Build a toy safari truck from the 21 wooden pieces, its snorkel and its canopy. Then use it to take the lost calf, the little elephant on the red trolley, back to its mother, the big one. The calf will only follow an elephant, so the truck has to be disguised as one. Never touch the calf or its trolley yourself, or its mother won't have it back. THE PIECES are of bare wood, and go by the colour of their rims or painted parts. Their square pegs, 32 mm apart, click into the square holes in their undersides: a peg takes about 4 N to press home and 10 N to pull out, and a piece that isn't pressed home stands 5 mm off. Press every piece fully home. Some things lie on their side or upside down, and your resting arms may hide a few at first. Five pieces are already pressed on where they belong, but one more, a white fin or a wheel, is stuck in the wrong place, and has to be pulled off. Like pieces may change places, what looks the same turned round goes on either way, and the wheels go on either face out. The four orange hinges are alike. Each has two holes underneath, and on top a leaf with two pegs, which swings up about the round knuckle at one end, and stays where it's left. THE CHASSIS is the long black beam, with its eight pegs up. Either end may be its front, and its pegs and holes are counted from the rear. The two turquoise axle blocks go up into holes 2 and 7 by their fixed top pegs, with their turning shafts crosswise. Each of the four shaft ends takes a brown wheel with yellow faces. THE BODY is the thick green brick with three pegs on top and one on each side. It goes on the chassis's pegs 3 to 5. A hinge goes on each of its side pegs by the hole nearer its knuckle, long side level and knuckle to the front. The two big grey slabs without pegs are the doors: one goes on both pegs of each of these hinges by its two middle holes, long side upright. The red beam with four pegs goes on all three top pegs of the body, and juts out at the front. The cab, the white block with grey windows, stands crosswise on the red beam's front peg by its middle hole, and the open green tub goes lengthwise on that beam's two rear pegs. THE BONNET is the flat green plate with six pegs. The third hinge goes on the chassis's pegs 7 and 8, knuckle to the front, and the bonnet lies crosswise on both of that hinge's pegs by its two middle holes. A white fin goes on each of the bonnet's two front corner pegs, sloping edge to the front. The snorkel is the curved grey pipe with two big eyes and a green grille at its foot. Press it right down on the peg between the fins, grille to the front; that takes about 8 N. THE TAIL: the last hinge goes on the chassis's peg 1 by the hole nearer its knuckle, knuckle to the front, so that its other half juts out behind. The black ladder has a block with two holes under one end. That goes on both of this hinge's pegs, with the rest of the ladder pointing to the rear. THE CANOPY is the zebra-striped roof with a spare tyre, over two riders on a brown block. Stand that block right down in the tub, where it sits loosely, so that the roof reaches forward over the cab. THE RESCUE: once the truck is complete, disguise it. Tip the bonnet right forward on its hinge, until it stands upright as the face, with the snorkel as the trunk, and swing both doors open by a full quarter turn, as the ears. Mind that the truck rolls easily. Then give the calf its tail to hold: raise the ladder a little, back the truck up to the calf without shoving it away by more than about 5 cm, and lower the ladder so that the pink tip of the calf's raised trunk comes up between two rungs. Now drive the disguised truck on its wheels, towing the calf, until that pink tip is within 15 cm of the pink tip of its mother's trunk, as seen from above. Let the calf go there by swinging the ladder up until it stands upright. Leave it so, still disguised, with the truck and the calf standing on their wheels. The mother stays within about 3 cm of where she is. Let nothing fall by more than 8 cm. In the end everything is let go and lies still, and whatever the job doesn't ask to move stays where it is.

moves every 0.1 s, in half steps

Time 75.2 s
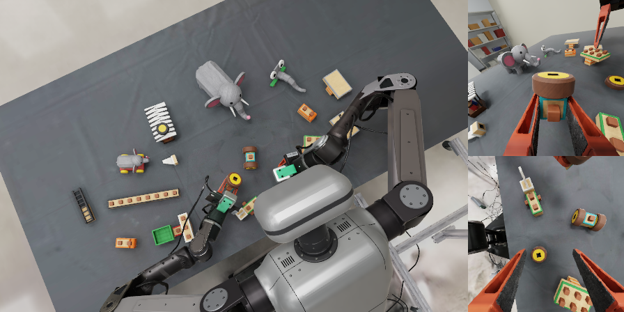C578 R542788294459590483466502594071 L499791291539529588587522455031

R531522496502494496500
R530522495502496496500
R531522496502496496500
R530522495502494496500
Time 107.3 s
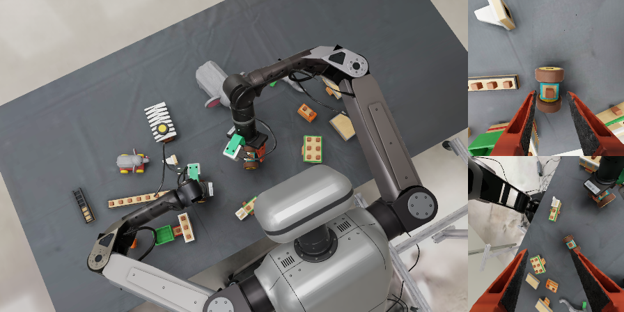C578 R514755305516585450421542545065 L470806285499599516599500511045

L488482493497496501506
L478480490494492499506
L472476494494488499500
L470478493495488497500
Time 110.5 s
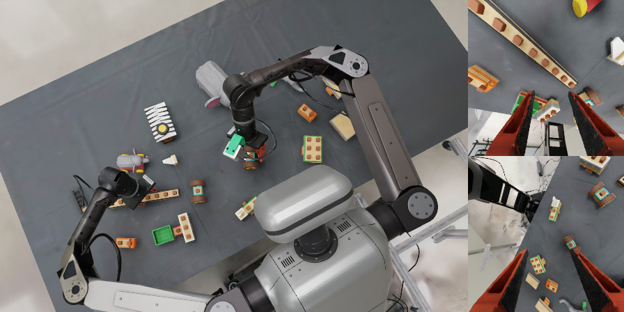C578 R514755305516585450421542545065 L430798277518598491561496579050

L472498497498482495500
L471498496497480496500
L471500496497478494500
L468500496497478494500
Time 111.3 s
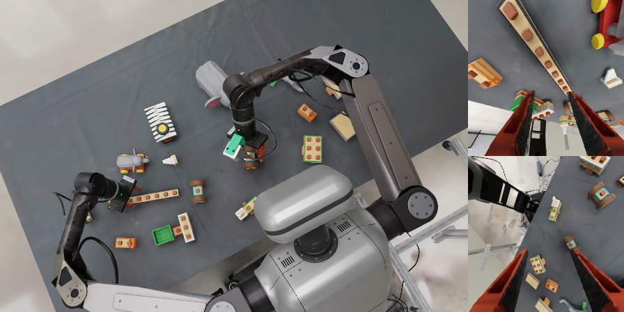C578 R514755305516585450421542545065 L421798277527596493539495592050

L476504494496484495500
L478504495498482495500
L478504495498478492500
L471506496496474491500
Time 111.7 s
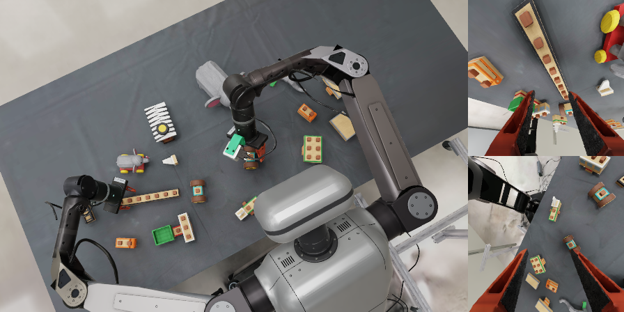C578 R514755305516585450421542545065 L415799276532595496524496597050

L480504496498484495500
L481506497498484495500
L480506496498480492500
L475508496498476492500
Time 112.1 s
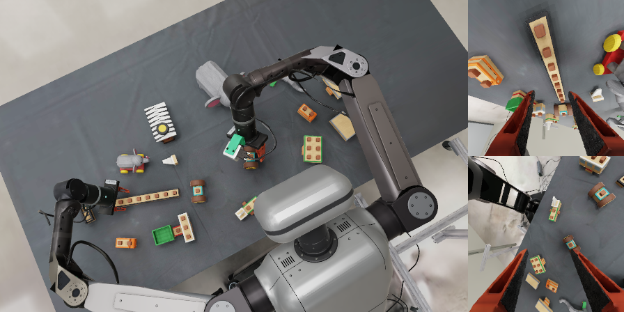C578 R514755305516585450421542545065 L411800275537593499511497599050

L485504499498484495500
L486506497498486495500
L485508499498482492500
L485510499498480492500
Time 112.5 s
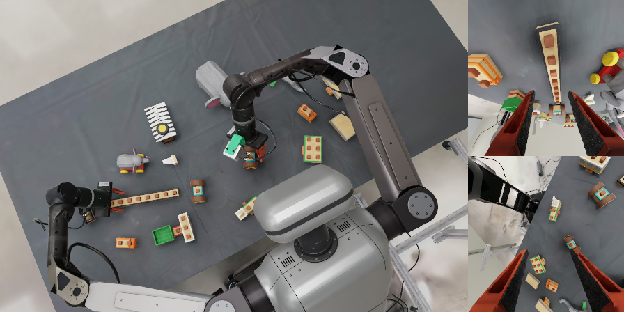C578 R514755305516585450421542545065 L408801275540592502501498600050

L488508501498484492500
L493510501498484492500
L497512501498486492500
L499512502498488492500
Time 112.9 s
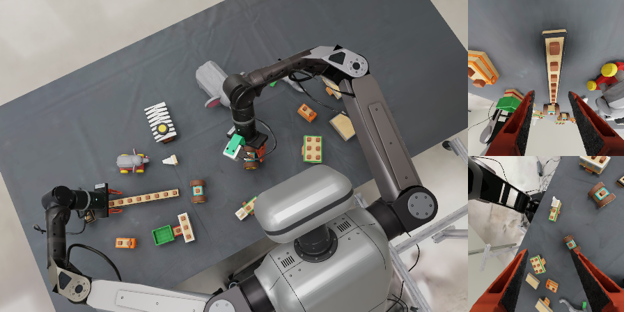C578 R514755305516585450421542545065 L406803274545589505490500599050

L499510502499488493500
L499510502499488493500
L500508500498490495500
L502506501
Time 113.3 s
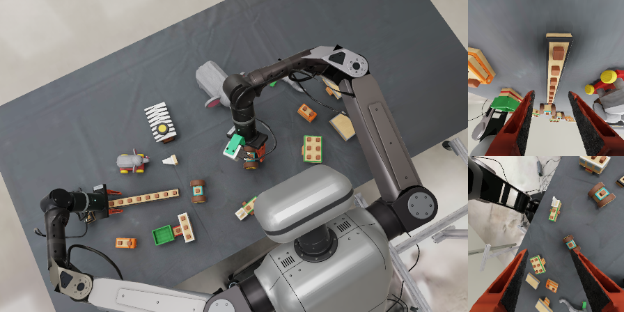C578 R514755305516585450421542545065 L405805275548588508482501598050

L505506503
L505506503
L505506503
L504504502
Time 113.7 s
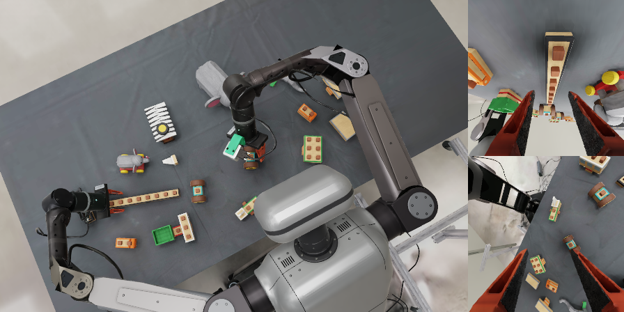C578 R514755305516585450421542545065 L406807275548587508482501598050

L504504500
L504504500
L504504500
L504504500
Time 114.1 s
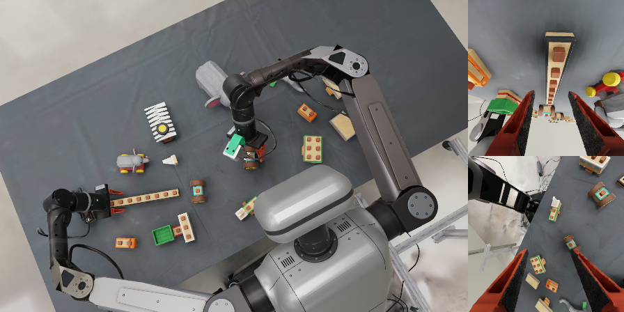C578 R514755305516585450421542545065 L406807275548587508481501598050

L504504500
L504504500
L504504500
L506504501
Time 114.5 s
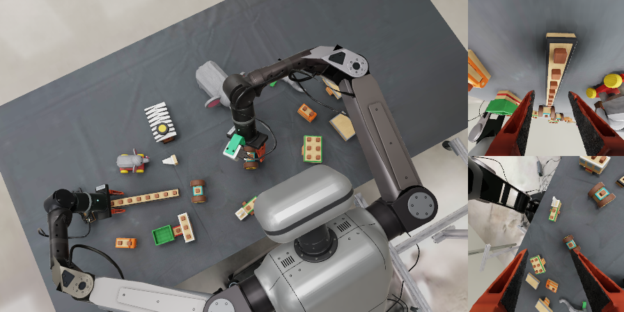C578 R514755305516585450421542545065 L406808275548587508481501598050

L505504503
L506502501
L504500502
hold
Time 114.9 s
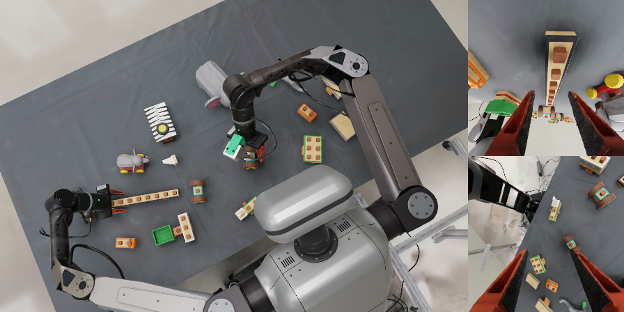C578 R514755305516585450421542545065 L407809275548587508481501598050

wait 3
L510510503
L515520506
L516518504
L515518506501502498500
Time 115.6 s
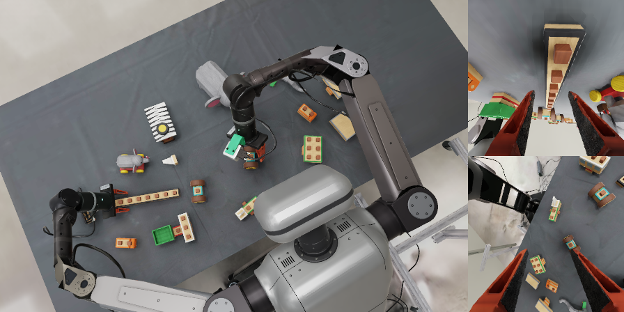C578 R514755305516585450421542545065 L409811276548587508481501598050

L514520508
L517524507
L518524505
L516524504
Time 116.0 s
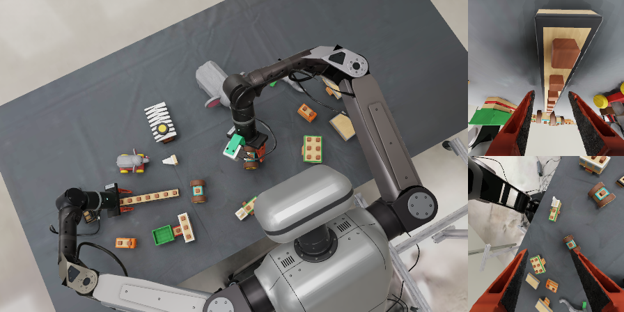C578 R514755305516585450421542545065 L411815277549587509481501598050

L512516502
L510512503
L508512502
L506512501500500500468
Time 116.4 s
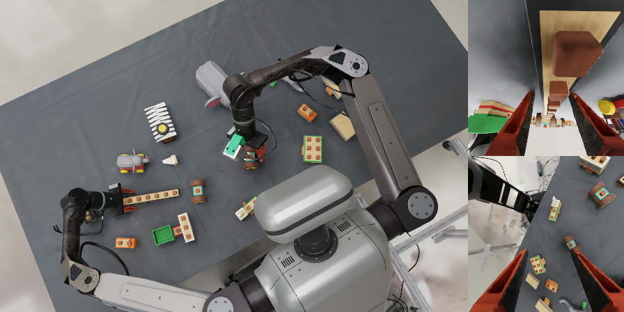C578 R514755305516585450421542545065 L413819277549587509481501598045

L504506500500500500468
L502500501500500500479
L500500500500500500488
L500500500500500500488
L500500500500500500488
L500488500
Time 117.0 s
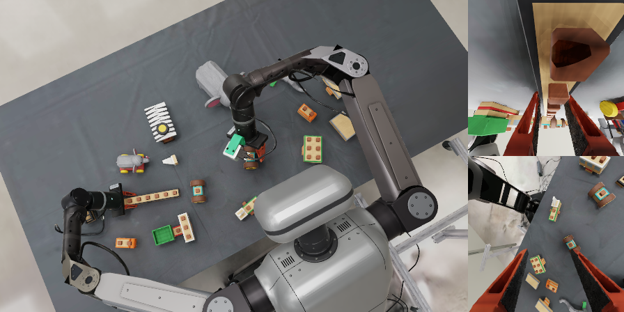C578 R514755305516585450421542545065 L414819277549587509481501598031

L500476500
L500468500
L497464501
L501466498
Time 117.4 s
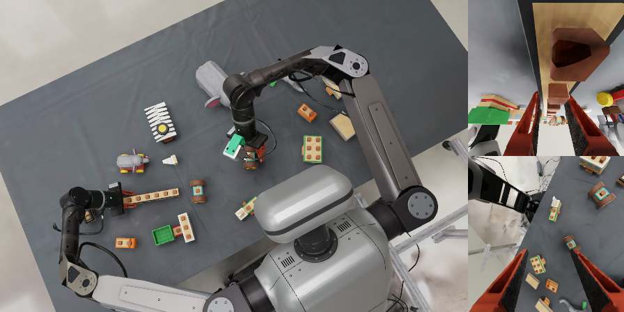C578 R514755305516585450421542545065 L414815278549587508482501598031

L503466499501500503490
L503466499
L503466499503500504490
L510472498
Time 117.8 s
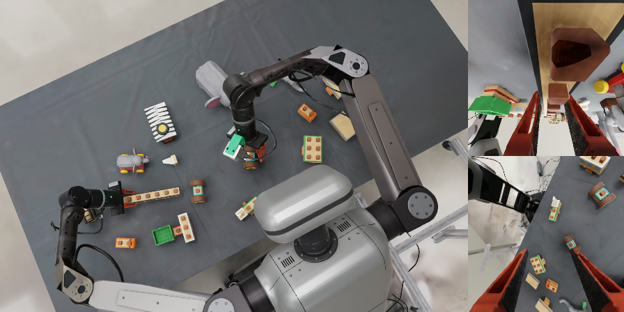C578 R514755305516585450421542545065 L416809278548588509482500598031

L518476501501502503490
L520480504503504504490
L524478506
L523478503
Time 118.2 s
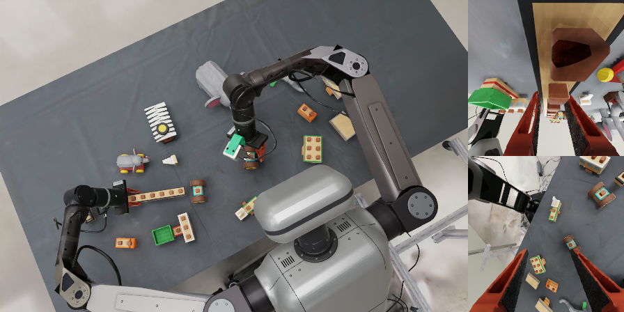C578 R514755305516585450421542545065 L421806278547588508483500599031

L521478502502502501490
L520480504504504502490
L512486504
L514488503
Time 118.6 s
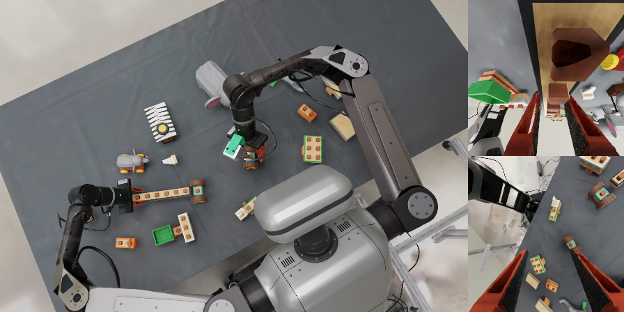C578 R514755305516585450421542545065 L425803279546588508486499599031

L519488503501502503490
L527484505
L527484505
L527484505502504501490
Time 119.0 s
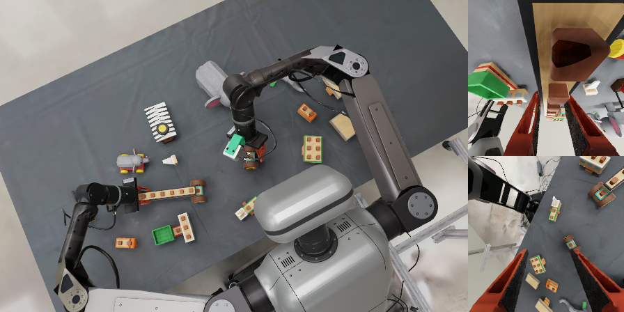C578 R514755305516585450421542545065 L430801279546589507487499599031

L525486504
L526486507504504502490
L520488506
L520488504
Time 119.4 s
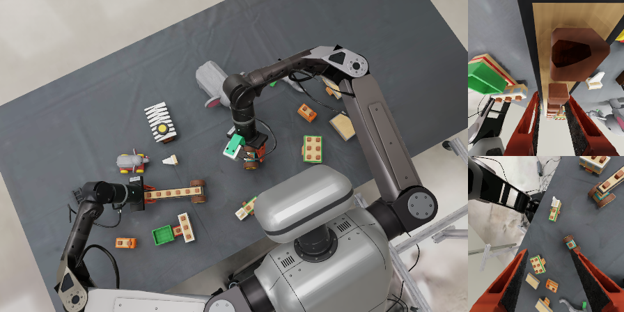C578 R514755305516585450421542545065 L435800280545589507489498599031

L522488505502502501490
L527488505
L528488506503504499490
L528488506
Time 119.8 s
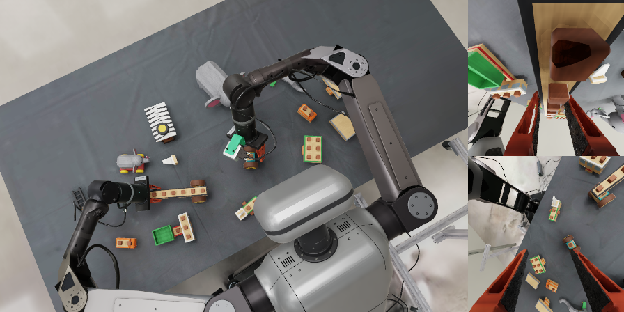C578 R514755305516585450421542545065 L439798280545589507490497599031

L530488507502504501490
L529488509
L525490509504504500490
L523492508
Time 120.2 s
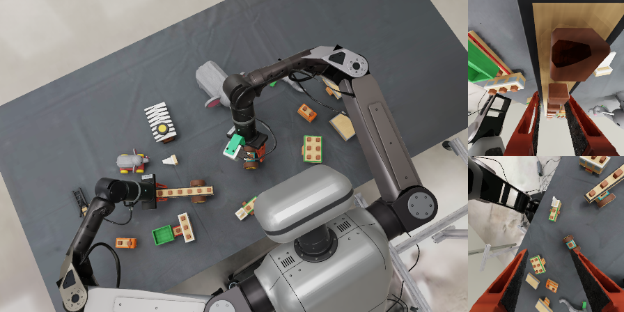C578 R514755305516585450421542545065 L445797281545589507492497600031

L527492505502502501490
L531490505502504501490
L532490508
L531490510503504499490
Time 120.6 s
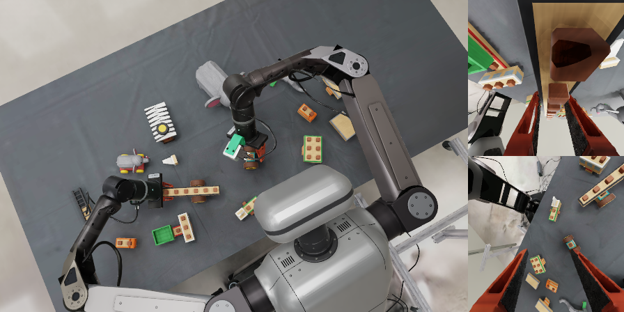C578 R514755305516585450421542545065 L451796282545589506494496600031

L532492508
L532490508
L524492506503504499490
L524492506
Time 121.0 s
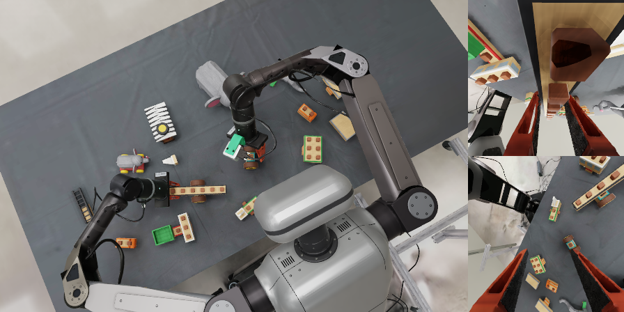C578 R514755305516585450421542545065 L456795283546589506495496600031

L528494506
L533494506
L533494506501504498490
L533494506
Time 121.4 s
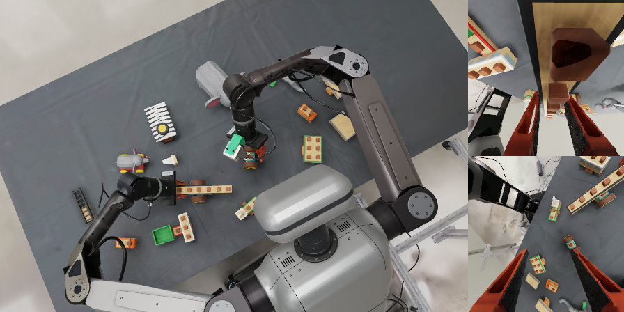C578 R514755305516585450421542545065 L462795284546589506496495600031

L533494506
L533494506
L533496506
L533498506
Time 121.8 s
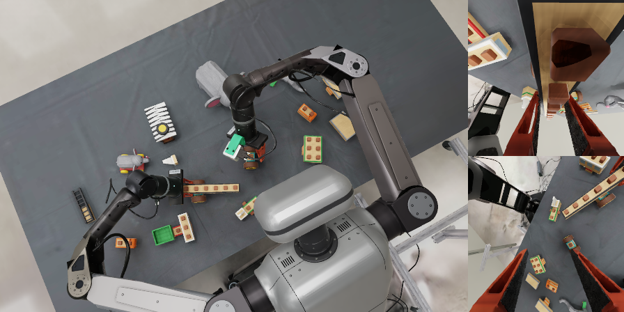C578 R514755305516585450421542545065 L467794285546589506496495600031

L533500506502502496490
L533500506
L534500505
L530498503
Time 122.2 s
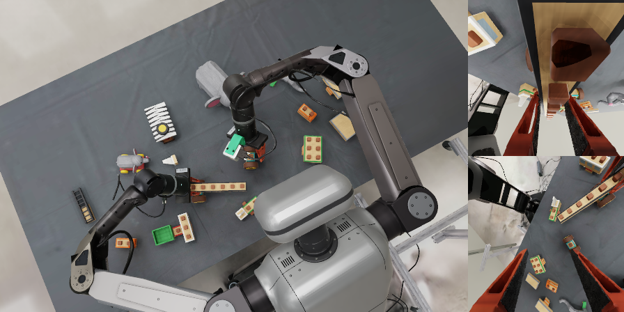C578 R514755305516585450421542545065 L473794286547588506497495600031

L528502503499500497490
L526504503
L525506504497498496490
L525504504
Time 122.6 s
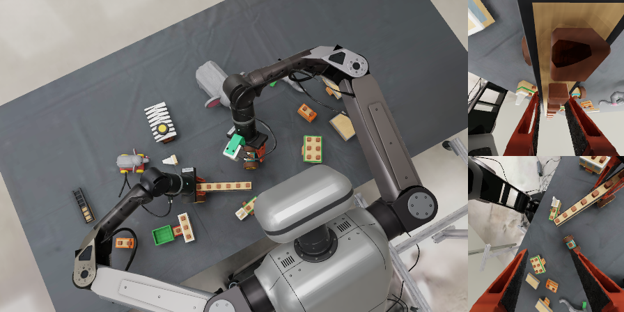C578 R514755305516585450421542545065 L477795286548587505495497600031

L520504504498498499490
L519504503498498499490
L515502501
L512504502499498497490
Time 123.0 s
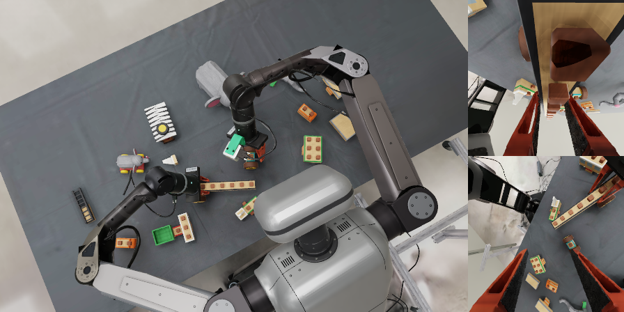C578 R514755305516585450421542545065 L480796287549587505494498600031

L508506502499496497490
L508510502498494499490
L506508501
L506506501498496499490
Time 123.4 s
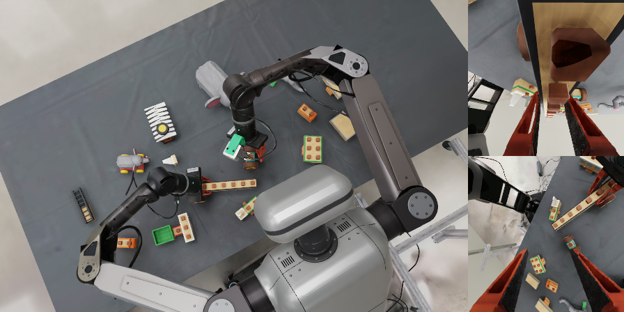C578 R514755305516585450421542545065 L481798287549587505491499600031

L506506501
L505506503
L505506503499498497490
L505504503
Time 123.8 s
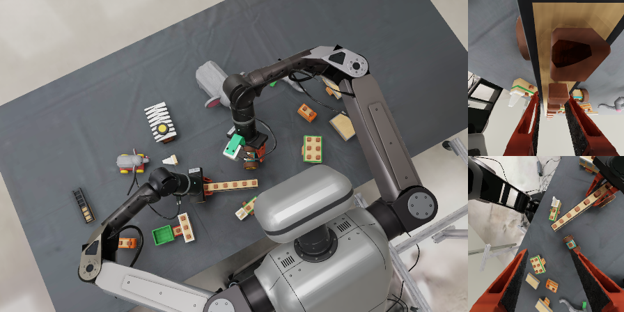C578 R514755305516585450421542545065 L483799287550587505490500600031

L502504501500496500490
L501502503
L499502502
L499504502
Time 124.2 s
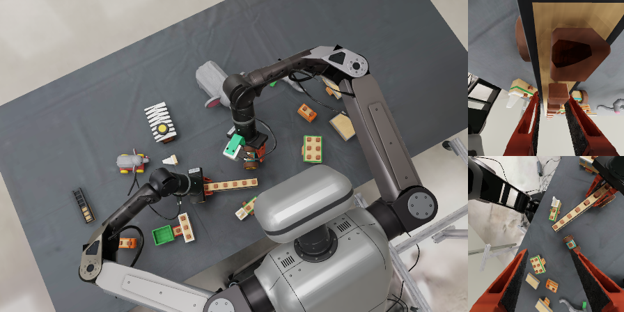C578 R514755305516585450421542545065 L483800287549587505488501599031

L499504502
L502504501
L501504503
L501504503
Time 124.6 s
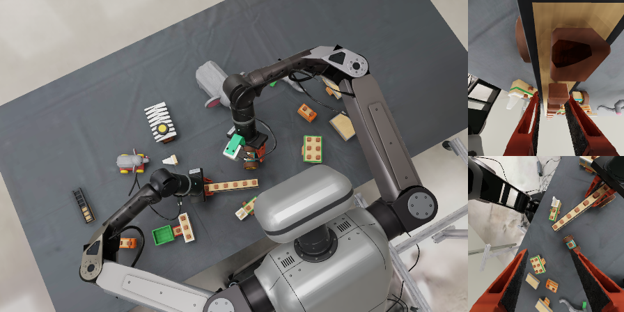C578 R514755305516585450421542545065 L483801286550587505488501599031

L501504503
L501504503
L499504502
hold
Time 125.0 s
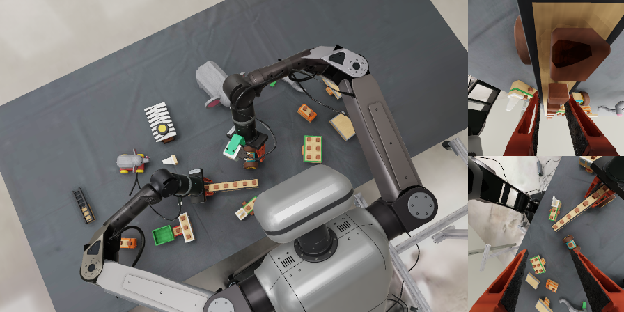C578 R514755305516585450421542545065 L483802286550587505488501599031

hold
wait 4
L497502501
L498504499
L498504499
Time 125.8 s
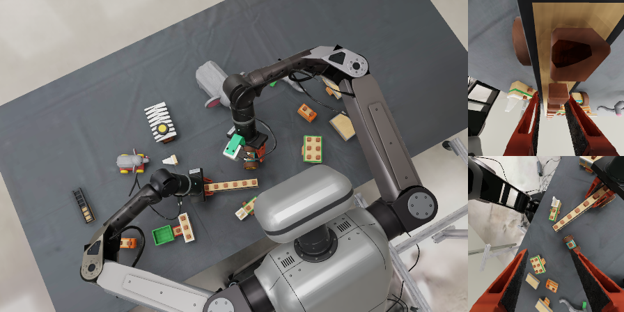C578 R514755305516585450421542545065 L483802287550587506488500599031

L498504499
L496504498
L496506498
L496506498
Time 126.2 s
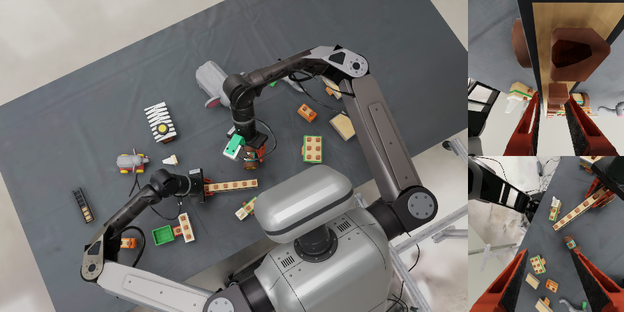C578 R514755305516585450421542545065 L482803287550587505489500599031

L498504499
L498504499
L498506499
L498506499
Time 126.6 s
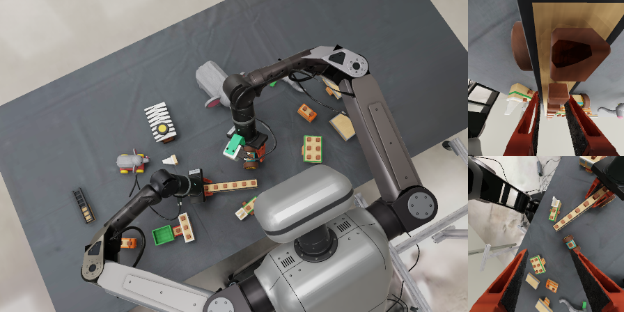C578 R514755305516585450421542545065 L482804287550587506488500599031

L498506499
hold
hold
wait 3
L501500498498504499490
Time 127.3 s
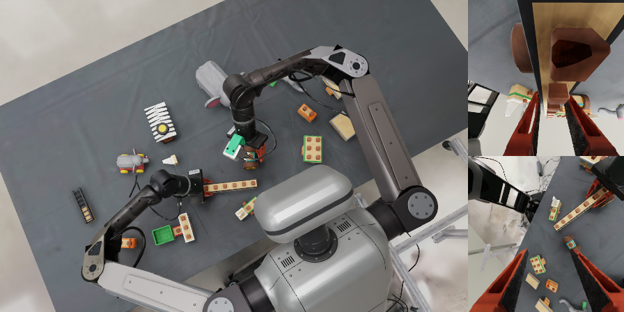C578 R514755305516585450421542545065 L482805286550587506488500599031

L499502497
L498504495498506499490
L501504494500508500490
L501504494498506499490
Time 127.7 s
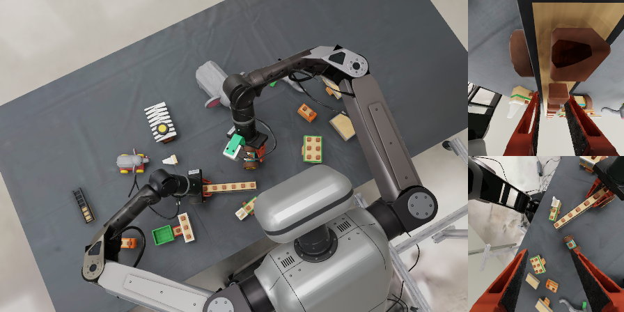C578 R514755305516585450421542545065 L481806286550586504493500600031

L503502495
L502502496
L502504496
L501506498
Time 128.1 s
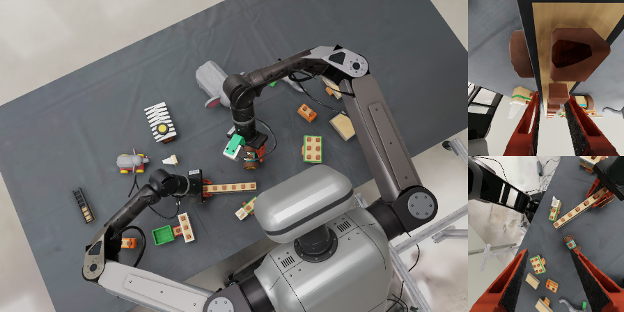C578 R514755305516585450421542545065 L481806286551586503493500600031

L501504498
L502506496
L502508496
L502510496
L502510496
L502508496
L502508496
L503510495
L502508496
L502508496
L502508496
L502508496
L502508496
L502508496
L500508496
L500506496
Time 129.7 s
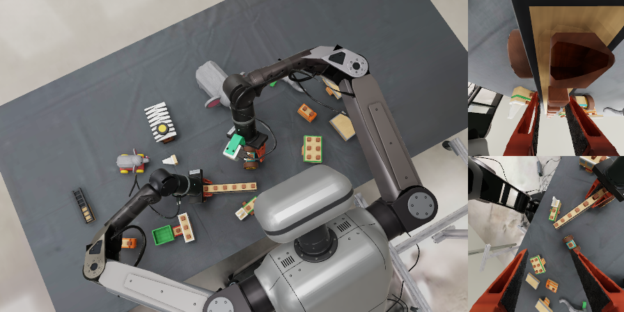C578 R514755305516585450421542545065 L482806286551586503494500600031

L500504496
L500504496
L499504497
L497502496
L497502496
L497502496
L497502496
L497502496
L497502496
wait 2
L499496497
L499492497
L499486497
L499480497
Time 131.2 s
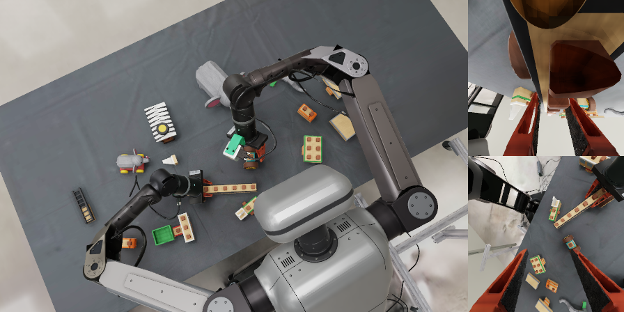C578 R514755305516585450421542545065 L482807285551586502494501600031

L499482502502498501490
L502486505502496501490
L503486506
L503488506
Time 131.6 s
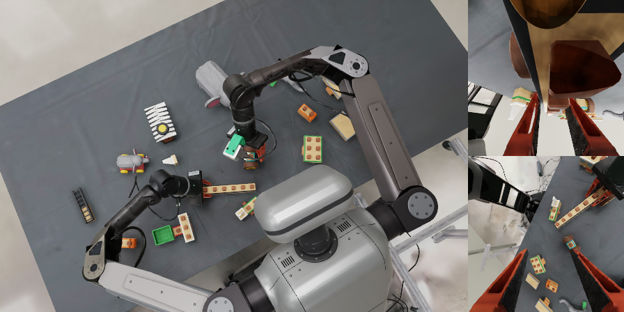C578 R514755305516585450421542545065 L481807285550587502492502600031

L503488506
L503490506
L505490507
L503492506
L503494506
L504496505
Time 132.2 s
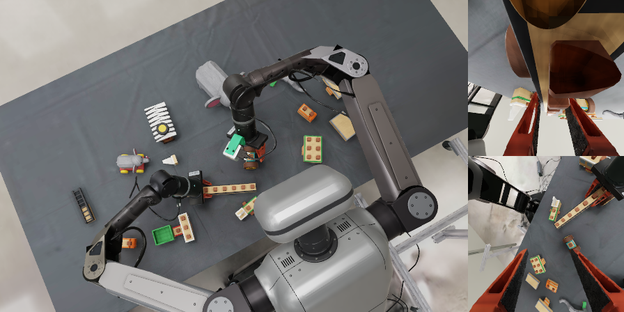C578 R514755305516585450421542545065 L482807285550587503492502600031

L504492505
L502490508
L502490508
L502492508
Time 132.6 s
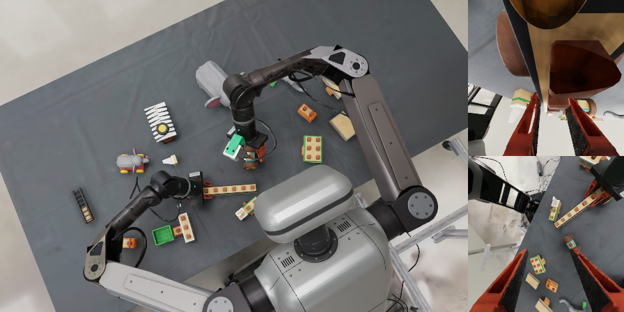C578 R514755305516585450421542545065 L482808284550587502492502600031

L502490508
L502488510
L502488510
L502488510
L502488510
L502488510
L502490508
L502492508
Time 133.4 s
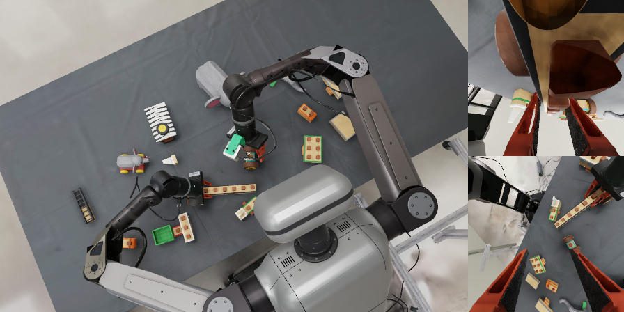C578 R514755305516585450421542545065 L482808285550587502492502600031

L502494505
L503494504
L503494504
L501494503
L500494504
L500494504
L501494503
L503494504
L501494503
L500494504
L500490504
L501484503
L501480503
L501480503
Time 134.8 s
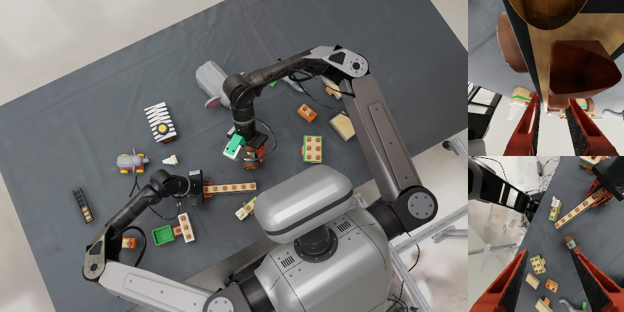C578 R514755305516585450421542545065 L482806286550587503492501600031

L503486504
L503494504
L503496504
L503498506
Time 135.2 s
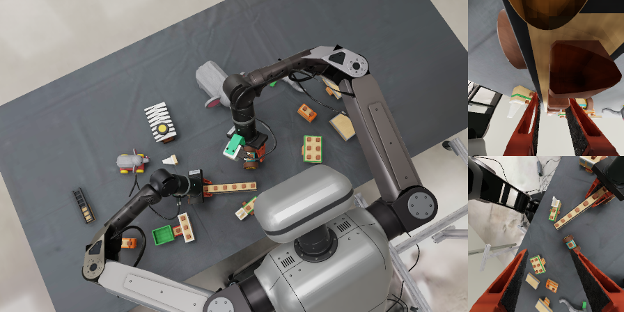C578 R514755305516585450421542545065 L482805286550587503492501600031

L504496505
L503498504
L501500503
L501502503
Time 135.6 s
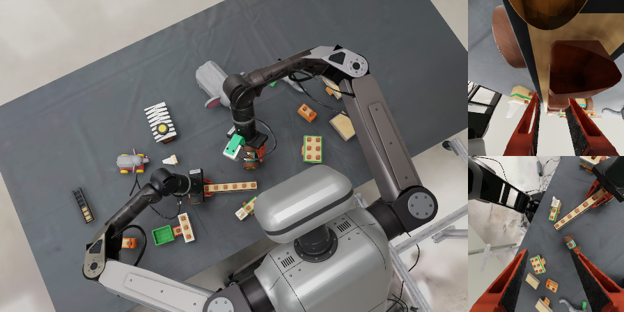C578 R514755305516585450421542545065 L482806286550586503492501600031

L502502501
L500502500
L500502500
L500504500
